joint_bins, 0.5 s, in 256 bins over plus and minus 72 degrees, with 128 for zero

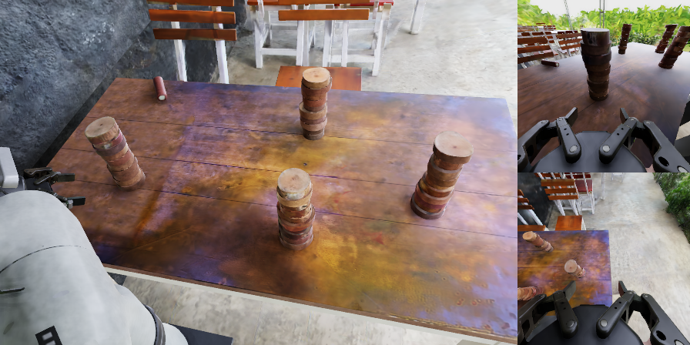R joints -7 -65 -5 -162 -1 126 -10, 349 -347 402, 50 -2 -87, -2 -100 1, 88. L joints -39 -64 117 -134 11 134 110, 314 605 67, 62 -58 -54, -67 -74 2, 88. Camera -97 -1 707, 62 22 -75, 23 -97 -10

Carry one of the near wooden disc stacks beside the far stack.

128 128 128 128 128 128 128 255 125 117 133 136 131 124 132 255
